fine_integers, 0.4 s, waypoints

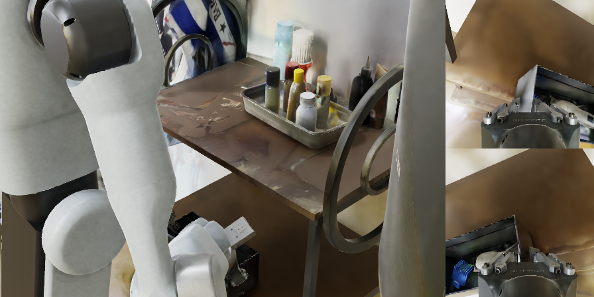R 378 -51 61, 57 28 -77, -5 -93 -37, 20. L 350 161 60, 52 -17 -84, 29 -89 36, 20. Camera -340 -889 1056, 53 67 -52, 78 -62 0
37793,-5076,6058,-26607,2294,-8131,1982,34953,16096,6026,27154,5490,7141,2047

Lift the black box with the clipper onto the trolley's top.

30875,-14198,17461,-27101,3207,-7060,0,29345,7191,17525,27615,4964,5765,0
